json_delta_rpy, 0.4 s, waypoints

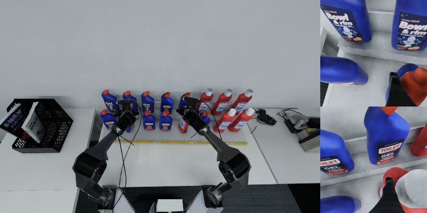R 432 -178 259, 68 -18 -71, -25 -97 0, 47. L 441 218 225, 67 27 -70, 21 -96 -17, 40. Camera -71 30 947, 62 -4 -79, -2 -100 3

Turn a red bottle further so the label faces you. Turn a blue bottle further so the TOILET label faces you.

{"right": {"position": {"x": 4.3, "y": -4.8, "z": 0.9}, "rotation": {"roll": -0.6, "pitch": -1.0, "yaw": -0.1}, "grip": 0.00}, "left": {"position": {"x": 3.5, "y": 2.4, "z": 2.3}, "rotation": {"roll": 0.1, "pitch": -0.7, "yaw": 0.1}, "grip": 0.00}}
